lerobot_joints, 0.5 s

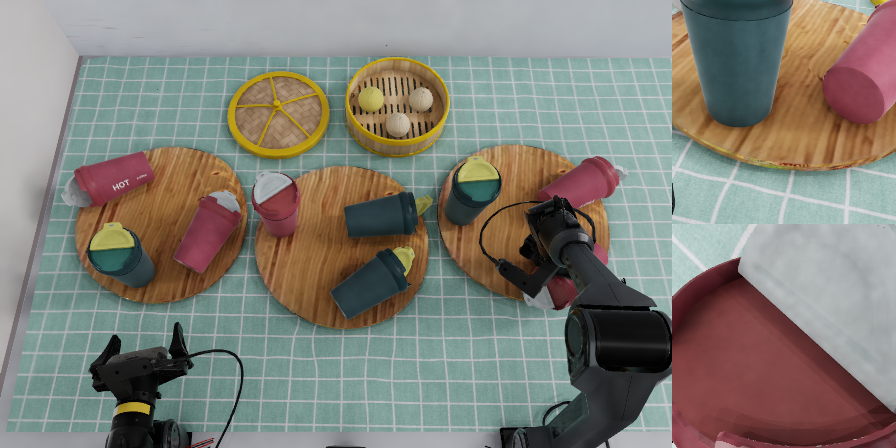R joints -3 106 -61 -27 59 -119, 296 -402 53, -12 -39 -91, 71 61 -35, 100. L joints 7 -2 2 2 28 -7, 164 332 105, 91 15 -40, 19 -98 7, 100. Camera 6 1 969, 39 2 -92, 2 -100 -1
{"right_j1.pos": -3.2, "right_j2.pos": 106.0, "right_j3.pos": -61.0, "right_j4.pos": -27.2, "right_j5.pos": 59.2, "right_j6.pos": -119.2, "right_grip.pos": 100, "left_j1.pos": 6.6, "left_j2.pos": -1.7, "left_j3.pos": 1.8, "left_j4.pos": 2.2, "left_j5.pos": 28.4, "left_j6.pos": -6.9, "left_grip.pos": 100}

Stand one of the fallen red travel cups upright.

{"right_j1.pos": -3.6, "right_j2.pos": 104.1, "right_j3.pos": -62.3, "right_j4.pos": -26.6, "right_j5.pos": 60.9, "right_j6.pos": -119.1, "right_grip.pos": 66, "left_j1.pos": 6.6, "left_j2.pos": -1.7, "left_j3.pos": 1.8, "left_j4.pos": 2.2, "left_j5.pos": 28.4, "left_j6.pos": -6.9, "left_grip.pos": 100}
